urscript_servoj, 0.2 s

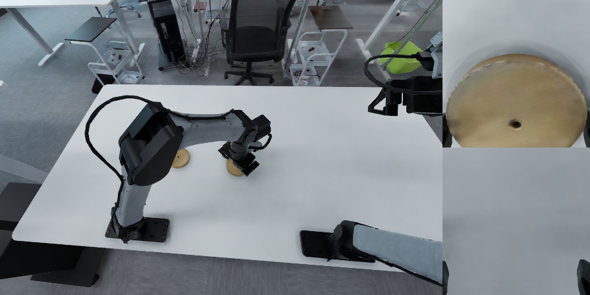R joints -13 77 99 -84 -7 -11, 275 -355 318, 48 1 -88, 0 -100 -1, 98. L joints -52 125 91 -57 0 -10, 251 -7 15, -1 1 -100, -67 -75 0, 97. Camera -27 9 620, 50 8 -86, 8 -100 -4
servoj([-0.2298, 1.3397, 1.7202, -1.4636, -0.1157, -0.1954]) # right
rq_move(0) # right
servoj([-0.9017, 2.1736, 1.5868, -0.9939, 0.0037, -0.1700]) # left
rq_move(3) # left

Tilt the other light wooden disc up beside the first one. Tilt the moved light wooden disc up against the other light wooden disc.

servoj([-0.8979, 2.1359, 1.6429, -1.0873, 0.0036, -0.1667]) # left
rq_move(0) # left
